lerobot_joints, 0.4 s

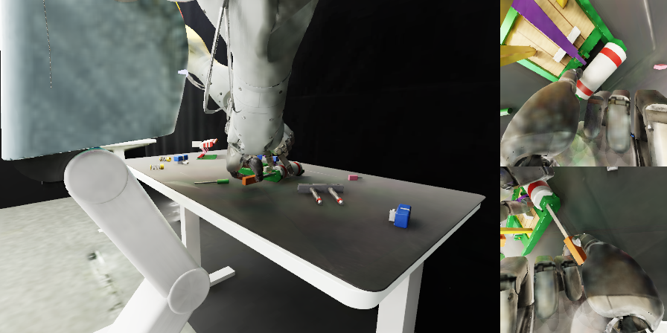R joints 28 -66 20 112 141 -19 4, 328 -145 26, 73 15 -67, 13 -99 -7, 12, tips -33 -86 198, -30 -102 197, -18 -75 101, 2 -78 93, 20 -85 82. L joints 92 5 -44 64 -133 -6 2, 462 -132 33, 50 5 -86, 10 -99 0, 41, tips -49 76 197, -50 128 199, -21 77 100, 0 79 94, 18 86 83. Camera -139 -683 200, 63 75 -19, 77 -64 0
{"right_j1.pos": 28.0, "right_j2.pos": -66.0, "right_j3.pos": 20.3, "right_j4.pos": 111.8, "right_j5.pos": 140.8, "right_j6.pos": -18.5, "right_j7.pos": 3.7, "right_grip.pos": 12, "right_thumb_x.pos": -33.1, "right_thumb_y.pos": -85.9, "right_thumb_z.pos": 197.6, "right_index_x.pos": -30.1, "right_index_y.pos": -101.9, "right_index_z.pos": 197.3, "right_middle_x.pos": -17.5, "right_middle_y.pos": -75.4, "right_middle_z.pos": 101.5, "right_ring_x.pos": 2.3, "right_ring_y.pos": -77.6, "right_ring_z.pos": 93.4, "right_little_x.pos": 20.0, "right_little_y.pos": -84.8, "right_little_z.pos": 81.7, "left_j1.pos": 91.9, "left_j2.pos": 5.0, "left_j3.pos": -43.9, "left_j4.pos": 64.1, "left_j5.pos": -133.3, "left_j6.pos": -6.3, "left_j7.pos": 2.3, "left_grip.pos": 43, "left_thumb_x.pos": -49.3, "left_thumb_y.pos": 75.7, "left_thumb_z.pos": 197.3, "left_index_x.pos": -49.7, "left_index_y.pos": 128.2, "left_index_z.pos": 198.7, "left_middle_x.pos": -20.6, "left_middle_y.pos": 77.5, "left_middle_z.pos": 100.0, "left_ring_x.pos": -0.4, "left_ring_y.pos": 79.2, "left_ring_z.pos": 93.9, "left_little_x.pos": 17.9, "left_little_y.pos": 86.0, "left_little_z.pos": 82.7}

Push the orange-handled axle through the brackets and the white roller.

{"right_j1.pos": 28.0, "right_j2.pos": -66.0, "right_j3.pos": 20.3, "right_j4.pos": 111.8, "right_j5.pos": 140.8, "right_j6.pos": -18.5, "right_j7.pos": 3.7, "right_grip.pos": 0, "right_thumb_x.pos": -33.2, "right_thumb_y.pos": -85.7, "right_thumb_z.pos": 197.7, "right_index_x.pos": -30.1, "right_index_y.pos": -101.9, "right_index_z.pos": 197.3, "right_middle_x.pos": -17.5, "right_middle_y.pos": -75.4, "right_middle_z.pos": 101.5, "right_ring_x.pos": 2.3, "right_ring_y.pos": -77.5, "right_ring_z.pos": 93.5, "right_little_x.pos": 20.0, "right_little_y.pos": -84.8, "right_little_z.pos": 81.7, "left_j1.pos": 92.0, "left_j2.pos": 5.0, "left_j3.pos": -43.9, "left_j4.pos": 64.4, "left_j5.pos": -133.3, "left_j6.pos": -6.1, "left_j7.pos": 2.3, "left_grip.pos": 56, "left_thumb_x.pos": -51.5, "left_thumb_y.pos": 71.3, "left_thumb_z.pos": 198.2, "left_index_x.pos": -51.0, "left_index_y.pos": 131.2, "left_index_z.pos": 199.1, "left_middle_x.pos": -20.6, "left_middle_y.pos": 77.5, "left_middle_z.pos": 100.0, "left_ring_x.pos": -0.5, "left_ring_y.pos": 79.2, "left_ring_z.pos": 93.9, "left_little_x.pos": 17.9, "left_little_y.pos": 86.0, "left_little_z.pos": 82.7}
